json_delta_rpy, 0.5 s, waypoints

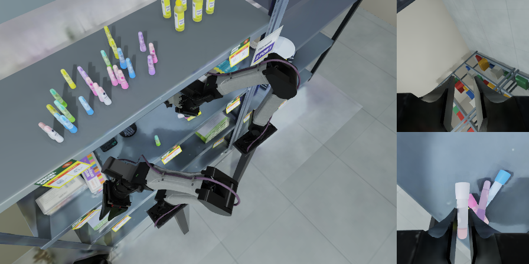R 263 -40 70, 44 35 -83, 79 -59 17, 14. L 89 444 111, 10 79 -61, -42 -52 -74, 26. Camera -228 296 967, 37 -31 -87, -64 -77 0

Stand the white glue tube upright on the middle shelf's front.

{"right": {"position": {"x": -16.5, "y": 1.3, "z": -11.3}, "rotation": {"roll": -22.6, "pitch": 1.3, "yaw": 16.0}, "grip": 0.00}, "left": {"position": {"x": 1.1, "y": -0.5, "z": -0.6}, "rotation": {"roll": 0.2, "pitch": 0.2, "yaw": -0.1}}}
